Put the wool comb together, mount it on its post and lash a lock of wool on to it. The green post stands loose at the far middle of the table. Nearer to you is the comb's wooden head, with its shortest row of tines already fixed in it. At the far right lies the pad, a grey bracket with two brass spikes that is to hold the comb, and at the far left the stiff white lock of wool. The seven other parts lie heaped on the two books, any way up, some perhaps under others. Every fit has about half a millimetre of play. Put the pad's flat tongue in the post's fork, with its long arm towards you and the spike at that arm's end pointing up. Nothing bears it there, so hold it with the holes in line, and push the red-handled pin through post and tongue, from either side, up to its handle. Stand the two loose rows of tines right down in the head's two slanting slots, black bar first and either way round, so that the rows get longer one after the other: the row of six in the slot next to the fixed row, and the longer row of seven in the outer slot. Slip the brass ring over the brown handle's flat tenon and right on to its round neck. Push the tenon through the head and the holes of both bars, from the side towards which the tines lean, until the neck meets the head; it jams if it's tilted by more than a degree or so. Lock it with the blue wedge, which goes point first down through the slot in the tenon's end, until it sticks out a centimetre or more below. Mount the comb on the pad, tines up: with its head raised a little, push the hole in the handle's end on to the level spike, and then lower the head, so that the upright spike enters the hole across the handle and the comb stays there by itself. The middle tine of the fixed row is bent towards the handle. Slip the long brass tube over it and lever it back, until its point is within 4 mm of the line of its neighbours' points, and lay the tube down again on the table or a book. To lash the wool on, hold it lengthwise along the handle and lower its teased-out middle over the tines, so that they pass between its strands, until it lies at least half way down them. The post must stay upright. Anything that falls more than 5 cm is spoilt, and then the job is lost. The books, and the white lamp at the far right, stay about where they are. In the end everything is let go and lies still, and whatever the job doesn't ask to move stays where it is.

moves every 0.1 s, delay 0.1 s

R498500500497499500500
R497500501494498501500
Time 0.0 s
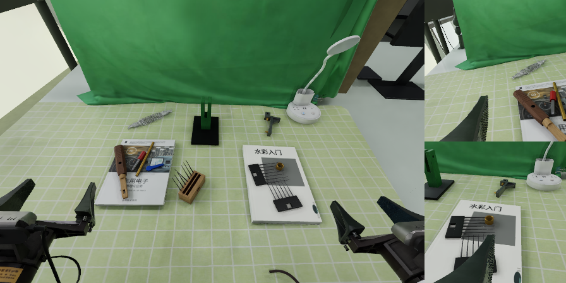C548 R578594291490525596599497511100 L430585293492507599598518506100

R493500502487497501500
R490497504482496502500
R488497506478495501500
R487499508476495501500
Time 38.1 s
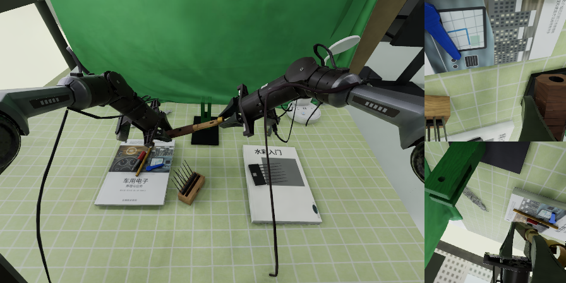C548 R508591348431570520507533406021 L468609351542588523498475597028

hold
hold
R500498501
R500498501
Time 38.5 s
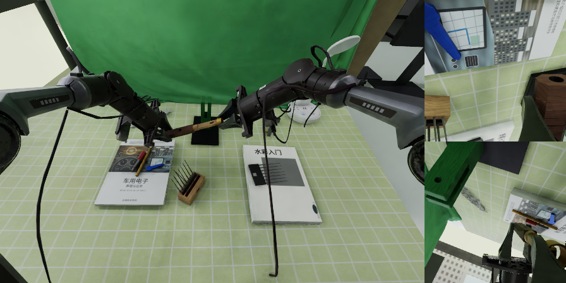C548 R507591348431570520507533406021 L468609351542588523498475597028

R500498501
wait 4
R498501500
R496502500
R492504501500499499490
R489506501
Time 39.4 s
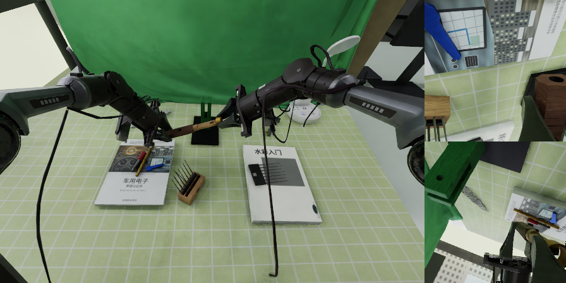C548 R506591348431570520507533406021 L468609351542588523497476597028

R486507502
R483509501
R482509502
R482509502
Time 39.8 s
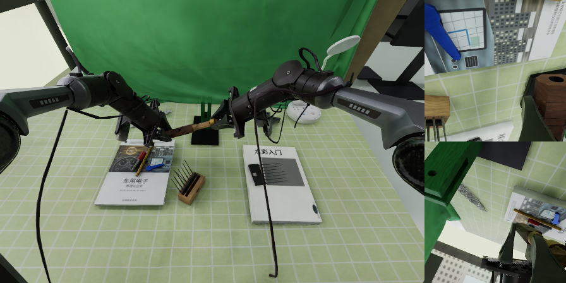C548 R501594348431570519507533406021 L468609351542588523497476597028

R487507501
R490506501
R491505501
R492505501
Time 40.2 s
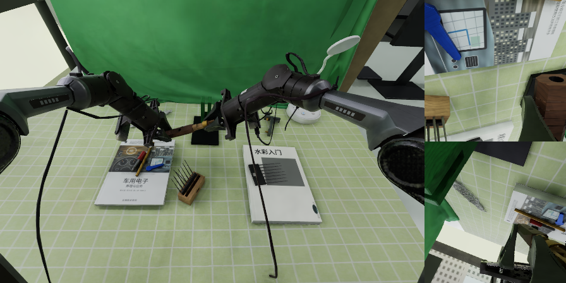C548 R497596349431570519507533406021 L468609351542588523497476597028

R493504501
R495503501
R497502500
hold
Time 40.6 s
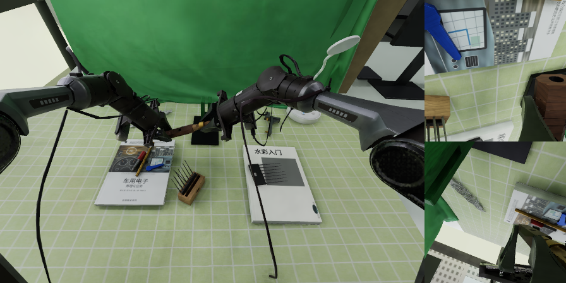C548 R495596349431570519507533406021 L468609351542588523497476597028

R499501501
R499502501
R498502500
R498502500
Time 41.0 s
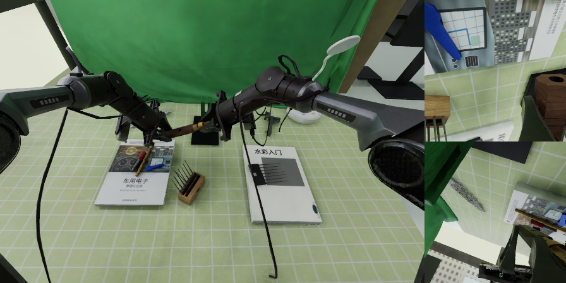C548 R495597349431570519508533406021 L468609351542588523497476597028

R497502501
R497502501
R497502501
R497502501
